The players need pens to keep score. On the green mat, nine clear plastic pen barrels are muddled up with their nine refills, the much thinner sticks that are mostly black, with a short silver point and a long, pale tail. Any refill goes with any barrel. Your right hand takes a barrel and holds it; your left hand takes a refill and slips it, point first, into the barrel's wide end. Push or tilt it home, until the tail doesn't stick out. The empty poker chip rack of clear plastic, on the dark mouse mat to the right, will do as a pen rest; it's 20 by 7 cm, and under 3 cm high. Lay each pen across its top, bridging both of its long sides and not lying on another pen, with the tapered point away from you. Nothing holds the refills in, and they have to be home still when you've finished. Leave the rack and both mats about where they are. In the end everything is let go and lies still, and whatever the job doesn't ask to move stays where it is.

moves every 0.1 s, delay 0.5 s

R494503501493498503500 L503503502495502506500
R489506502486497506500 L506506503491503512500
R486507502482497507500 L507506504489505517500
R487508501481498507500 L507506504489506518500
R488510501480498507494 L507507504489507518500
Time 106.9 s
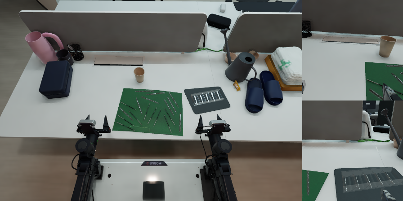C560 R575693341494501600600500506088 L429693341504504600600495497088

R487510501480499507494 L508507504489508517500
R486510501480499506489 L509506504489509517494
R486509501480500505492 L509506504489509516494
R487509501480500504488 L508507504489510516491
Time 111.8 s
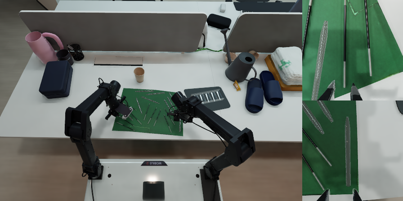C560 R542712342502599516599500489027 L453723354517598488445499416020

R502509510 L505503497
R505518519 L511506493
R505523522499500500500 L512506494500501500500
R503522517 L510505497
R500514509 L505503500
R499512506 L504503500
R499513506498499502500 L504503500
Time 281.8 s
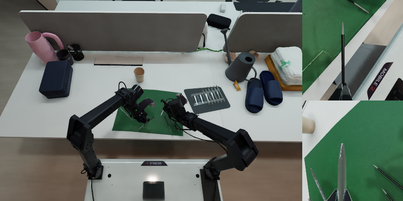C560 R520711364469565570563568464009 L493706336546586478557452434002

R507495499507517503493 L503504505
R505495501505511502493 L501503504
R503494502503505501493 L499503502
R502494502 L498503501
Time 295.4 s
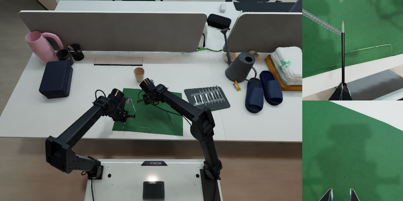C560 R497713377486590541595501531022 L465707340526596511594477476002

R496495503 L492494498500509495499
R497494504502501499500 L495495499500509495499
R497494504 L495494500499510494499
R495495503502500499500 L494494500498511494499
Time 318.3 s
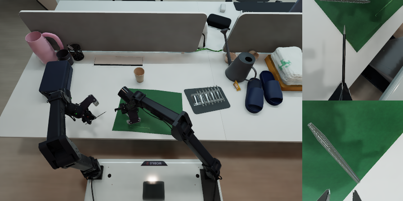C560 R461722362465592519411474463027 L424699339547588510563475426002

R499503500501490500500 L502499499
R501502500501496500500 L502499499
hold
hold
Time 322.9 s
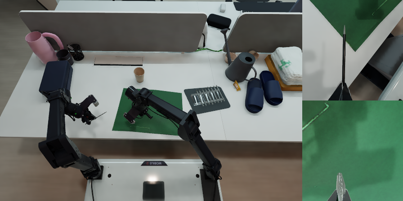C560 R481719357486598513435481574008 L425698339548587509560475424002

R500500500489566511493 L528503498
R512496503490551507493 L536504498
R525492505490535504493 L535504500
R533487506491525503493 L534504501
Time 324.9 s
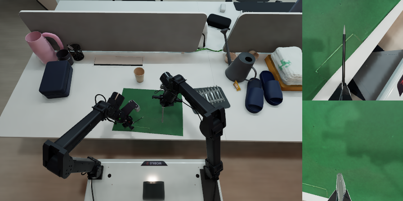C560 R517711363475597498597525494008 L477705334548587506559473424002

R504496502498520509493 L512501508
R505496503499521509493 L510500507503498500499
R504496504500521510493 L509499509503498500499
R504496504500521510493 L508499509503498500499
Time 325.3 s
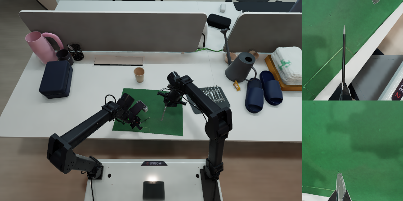C560 R520710363468595500591531473008 L485706335547588506559473424002

R503495505501521510493 L508500509
R503495505501520509493 L508500509
R502496505501517508493 L508500510
R502496504501514508493 L508499510
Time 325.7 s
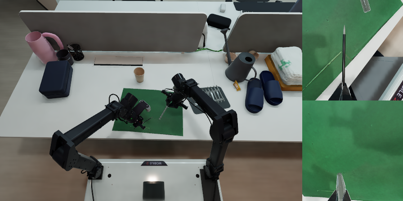C560 R523710363460592506579537452008 L488707335547588506560473425002

R501496503501509505493 L506499509
R499496503502504503493 L503499508
R499497503 L501499507
R499498502 L501498507
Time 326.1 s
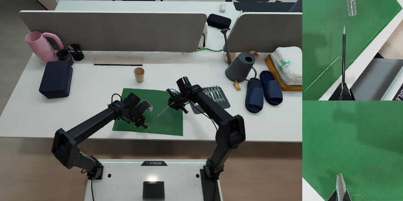C560 R525710364455588516562544434008 L491707336547588506560473425002

R499498502 L501498507
R499498502 L501499507
L501499505
L500500503
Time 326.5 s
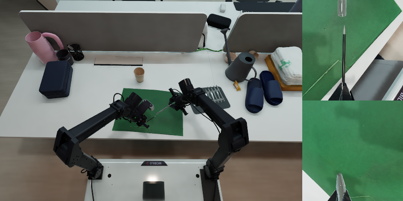C560 R525710364453586521553546429008 L492707337547588506560473425002

hold
hold
hold
hold
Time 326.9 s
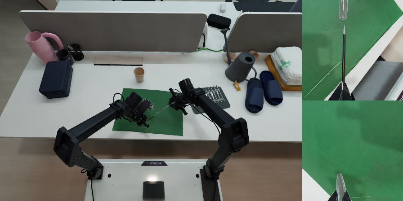C560 R525709365452585522552547429008 L493707338547588508561474425002

L501498502
L502496503
L503497503
L502500501
L502502500
L501501500
L502501500
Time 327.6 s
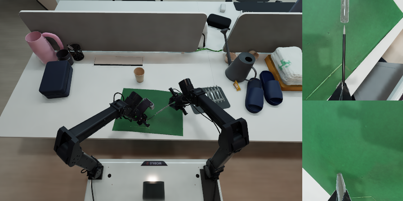C560 R525709365452585522552548429008 L493706339547588509561475425002

L502501500
L503501502
L505500503
L504500502
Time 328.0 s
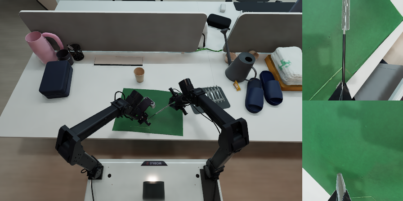C560 R525709365452585522552548429008 L494706340547588509561475425002

R498499498 L503499501
R497499497 L502499500
R497499497 L502499500
R497499498 L502499501
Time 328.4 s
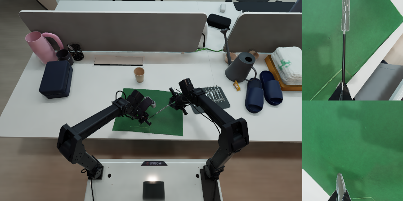C560 R525709365453585523552548429008 L495706341547588509561475425002

R498499498 L502499501
R498499498 L502499501
R498499498 L502499501
R498499498 L502499501
R498499498 L502499501
R498499498 L502499501
R498500498 L502499501
R498500498 L502499501
R498499498
R498499499 L501499501
R498499499
R498499499 L501499501
R498500499
R498500499 L498499499
R498500499 L496499496
R498500499 L492498494
L489499492
L487500489
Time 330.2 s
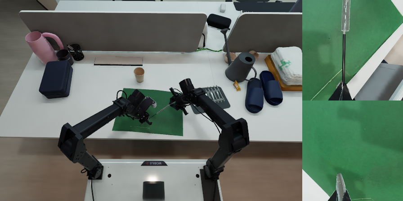C560 R526709365453585523552548429008 L495707341546588508561475425002

R504501503 L486501488
R507502505501503497494 L488501490
R509503506502503496494 L489502491498501502499
R509503507502503496494 L488504490497501503499
R508502506502503496494 L491505492497500503499
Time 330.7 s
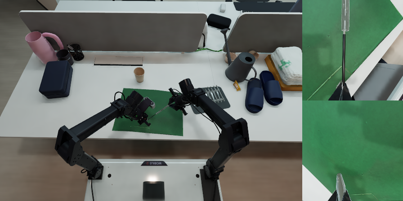C560 R524709364450584521552548429008 L494706339547588509561475425002

R505501504501502497494 L495506495497500504499
R502500503 L496506495497500504499
L497506497497500504499
L498505498497499503499
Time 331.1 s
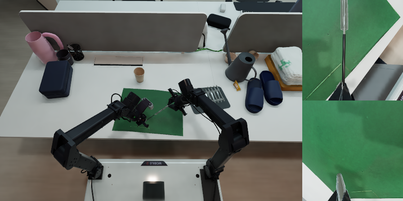C560 R523709363449584520552548429008 L492705338550586511560475424002

R501502499 L497506498497499504499
L495505497497499504499
L493505495497500504499
L492505494497499504499
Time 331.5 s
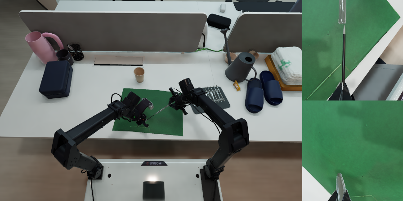C560 R525709365452585522552548429008 L493705338550586511559475424002

L492506494497499504499
L492506494497499504499
L493505495498500503499
L495504496
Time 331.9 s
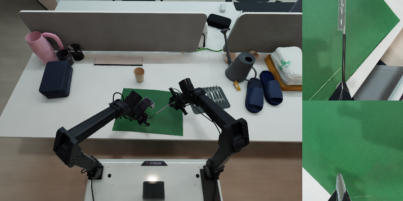C560 R525709365452585522552548429008 L494705340550586511559475424002

L497502498
hold
hold
hold
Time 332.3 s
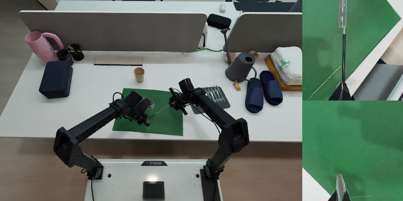C560 R525709365452585522552547429007 L493705339548587509560475424002

L501500502
L502501504
L503500504
L505500504
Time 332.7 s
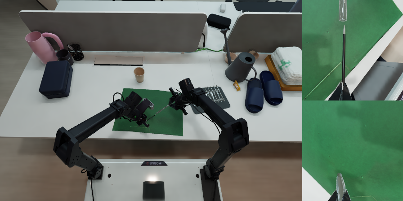C560 R525709365452585522552547429007 L493706338547588508560475424002

L505500504
L504501504
L503500504
L504500504
L505500505
L506501505
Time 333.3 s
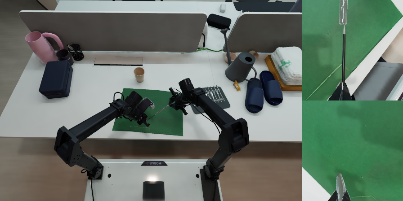C560 R525709365452585522552547429007 L493706339547588509560475424002

L505500504
L504500503
L503499502
L503499502
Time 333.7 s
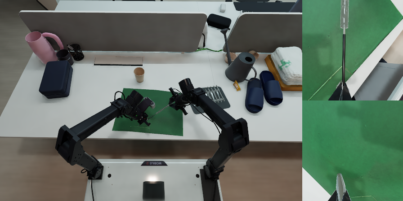C560 R525709365452585522552547429007 L494706340547588508560475424002

L503499502
L503499502
L503499502
L502499502
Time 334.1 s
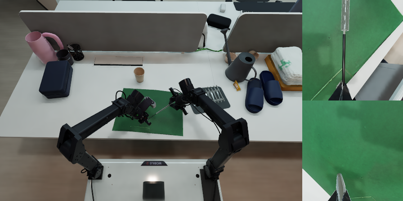C560 R525709365453585522552547429007 L495707341547588508560475424002

R498500499 L502499501
R498500499 L502499501
R498500499 L502499501
R498499499 L502499501
R498499499 L502499501
R498499499 L501499501
R498499499 L501499501
L501499501
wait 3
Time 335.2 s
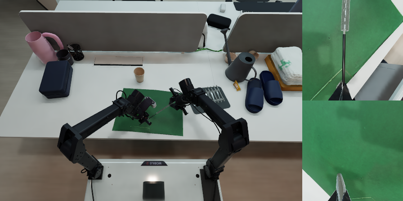C560 R526709365453586523552547429007 L495707341547588508561475425002

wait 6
R506502504501502498494 L496503497498499503499
R511503507502503496494 L493505495497499504499
R509503506502503496494 L494505496497499504499
R506502504502502497494 L496504497498499503499
R502501502 L497502498
hold
hold
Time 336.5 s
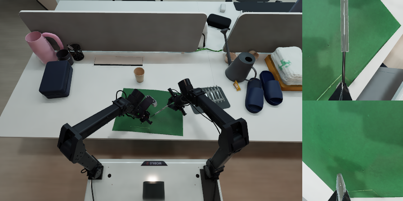C560 R523708363449584520552548429008 L497705342549586510560475424002

hold
hold
hold
L507500505
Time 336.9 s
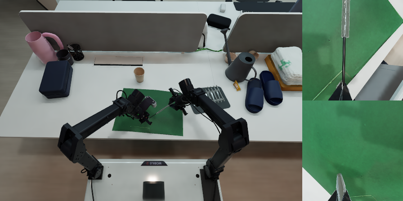C560 R525709364452585521552547429008 L496706341547588509561475425002

L515501510
L520502515
L521501516
L516501513
L512501509
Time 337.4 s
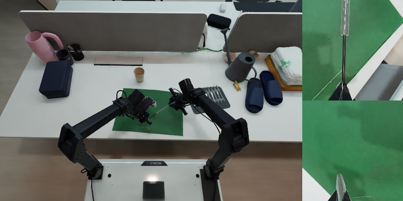C560 R525709365452585522552548429008 L495706341547588509561475425002

L507500505500500500514
R498499499 L505500504501500499512
R498499499 L500492503501500499509
L496485502
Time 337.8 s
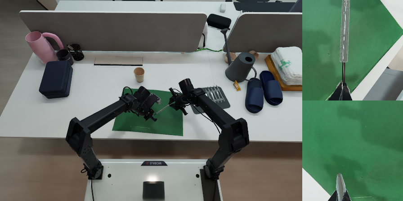C560 R525709365452585522552548429008 L502707346547588508561475425002

L485480496
L475478491500499501500
R504497498495500506494 L468482488499499502500
R507493495490500513494 L466488486498499503500
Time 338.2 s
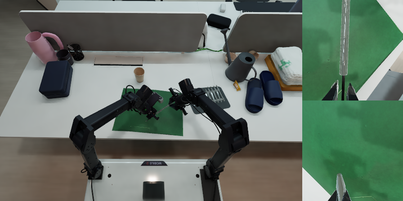C560 R525709365452585522552548429008 L504707348546588508561475425013

R509490494487499517494 L465493486498499503500
R507490493486499518494 L465493486499499503500
R506492492486498518494 L465495487499499503500
R507494493486498519494 L465496487
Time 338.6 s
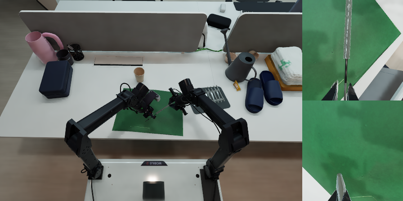C560 R525709364451585522551548429008 L499700347546588510562476425013

R507496494487498519494 L466498487499499503506
R508496494487498520494 L468499487498499502506
R508496496489498521494 L472500489498500502514
R507496496490498521494 L475500490498500502511
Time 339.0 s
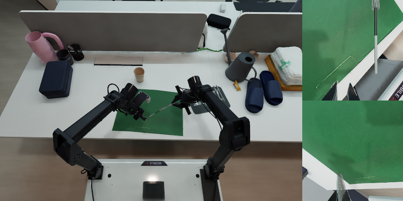C560 R528705364435575511540546421008 L486696342542590509565477428013

R508495497492495519494 L482500491498500502516
R509495498494491518494 L485500492498499502511
R512496499503489511494 L489501494498499502517
R515496499510488504494 L490502495499499503511
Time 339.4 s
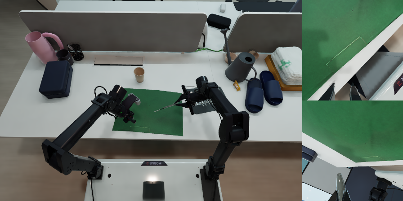C560 R532703362419559499531541414008 L473695338538592510568479430021

R517496502516488498494 L491502496499499503516
R518502503517488495494 L491502496499498503511
R520507506516489491494 L492501497498498503517
R521508508515489489494 L492501497498498503511
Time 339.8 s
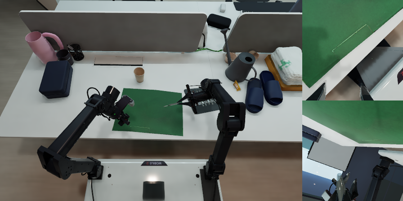C560 R536703364409541490528540413008 L466694335536593509570480431041

R521510510513489487494 L491501497498498503516
R521512511511490486494 L491501497498497503511
R521513512510490484494 L495500498499498502507
R521512513510490483494 L498500499
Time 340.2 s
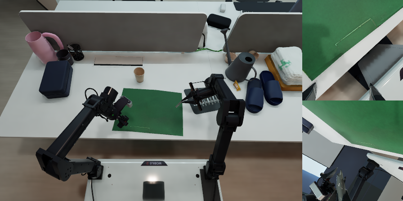C560 R542702366412545486540556427008 L463694334533594509572481433061

R521511514509490483494
R521512515508490483494
R519512515507490482494
R519512515507490482494
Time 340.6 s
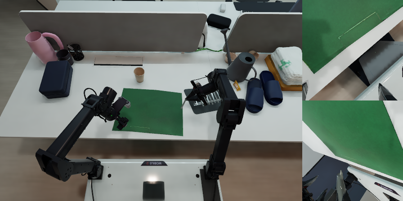C560 R550705372423562486558560445008 L460695333529595507574483435080

R518512516508490482494
R519513516508490482494
R517514515508489482494
R516514516508489482494
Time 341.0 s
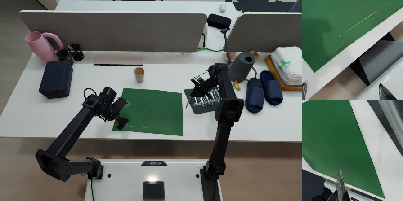C560 R558708379439579489575553461008 L460695333529596507574483435080

R513514514508488483494
R512514512507487483494
R509515509505486483494
R507514506504485483494
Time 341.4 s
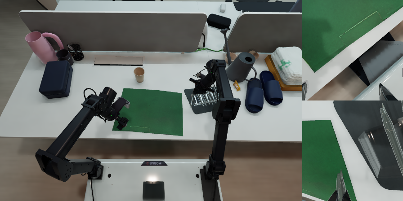C560 R564712386459591493589538476008 L460695333529596507574483435080

R505514503502486486494
R505512502501488489494
R505510501500489491494
R504510501500488491494
